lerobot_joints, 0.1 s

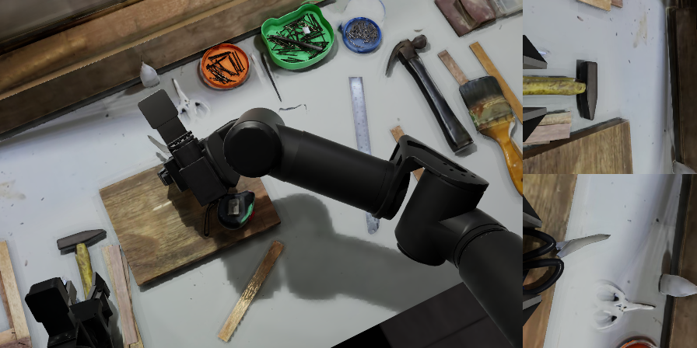R joints -47 -10 51 -73 -96 50 -67, 517 9 68, 41 6 -91, 14 -99 -1, 65. L joints -16 72 -57 -121 76 9 40, 397 258 55, 70 -10 -71, -14 -99 0, 38. Camera 204 15 968, 25 -13 -96, -45 -89 0
{"right_j1.pos": -46.8, "right_j2.pos": -9.9, "right_j3.pos": 51.3, "right_j4.pos": -73.5, "right_j5.pos": -95.6, "right_j6.pos": 50.3, "right_j7.pos": -67.1, "right_grip.pos": 61, "left_j1.pos": -15.7, "left_j2.pos": 71.7, "left_j3.pos": -57.5, "left_j4.pos": -120.7, "left_j5.pos": 76.5, "left_j6.pos": 9.3, "left_j7.pos": 40.2, "left_grip.pos": 36}

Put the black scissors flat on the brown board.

{"right_j1.pos": -47.2, "right_j2.pos": -9.5, "right_j3.pos": 55.3, "right_j4.pos": -76.5, "right_j5.pos": -96.7, "right_j6.pos": 49.9, "right_j7.pos": -67.9, "right_grip.pos": 47, "left_j1.pos": -15.7, "left_j2.pos": 71.7, "left_j3.pos": -57.5, "left_j4.pos": -120.7, "left_j5.pos": 76.5, "left_j6.pos": 9.3, "left_j7.pos": 40.2, "left_grip.pos": 35}
